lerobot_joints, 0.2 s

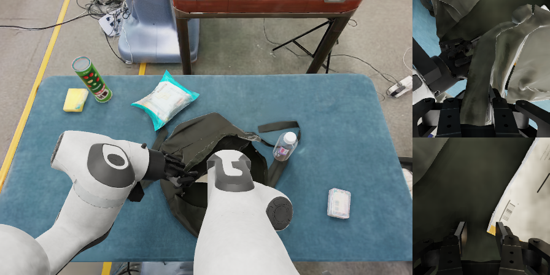R joints 80 21 -45 -150 131 167 107, 381 -97 37, 36 19 -91, 80 43 41, 33. L joints -12 -10 -1 -153 -69 131 -133, 391 32 206, 3 -72 -69, 80 44 -42, 12. Camera 207 -12 867, 40 0 -92, -3 -100 -1
{"right_j1.pos": 79.9, "right_j2.pos": 20.9, "right_j3.pos": -45.5, "right_j4.pos": -149.6, "right_j5.pos": 130.7, "right_j6.pos": 166.8, "right_j7.pos": 107.0, "right_grip.pos": 39, "left_j1.pos": -11.6, "left_j2.pos": -10.3, "left_j3.pos": -1.5, "left_j4.pos": -152.6, "left_j5.pos": -69.1, "left_j6.pos": 131.4, "left_j7.pos": -132.7, "left_grip.pos": 14}

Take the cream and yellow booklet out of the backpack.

{"right_j1.pos": 79.4, "right_j2.pos": 21.3, "right_j3.pos": -45.1, "right_j4.pos": -149.2, "right_j5.pos": 130.2, "right_j6.pos": 166.7, "right_j7.pos": 107.6, "right_grip.pos": 39, "left_j1.pos": -11.7, "left_j2.pos": -10.4, "left_j3.pos": -1.5, "left_j4.pos": -152.7, "left_j5.pos": -69.4, "left_j6.pos": 131.4, "left_j7.pos": -132.6, "left_grip.pos": 0}
